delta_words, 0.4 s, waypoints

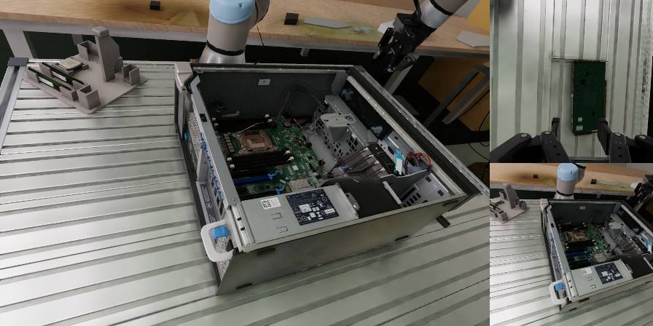R 517 343 809, -9 96 25, -32 -26 91, 48. Camera 470, 15 73 67, 98 -20 0

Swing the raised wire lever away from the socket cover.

R left 78 up 89 near 62 tipaway 0 close 35
